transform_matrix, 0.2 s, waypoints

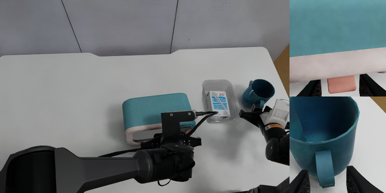R 309 -453 69, 81 -26 -52, -32 -95 -4, 35. L 214 -115 97, 50 -5 -86, -1 -100 5, 37. Camera 11 -30 720, 49 -3 -87, -6 -100 0
right matrix: 0.487 -0.322 0.812 0.309 -0.197 -0.946 -0.257 -0.453 0.851 -0.035 -0.524 0.069; gripper: 0.035
left matrix: 0.866 -0.010 0.500 0.214 0.017 -0.999 -0.049 -0.115 0.500 0.051 -0.865 0.097; gripper: 0.037

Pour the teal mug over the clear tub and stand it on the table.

right matrix: 0.488 -0.320 0.812 0.294 -0.197 -0.947 -0.255 -0.449 0.851 -0.035 -0.525 0.080; gripper: 0.036
left matrix: 0.867 -0.069 0.494 0.193 -0.034 -0.996 -0.079 -0.111 0.498 0.052 -0.866 0.101; gripper: 0.038
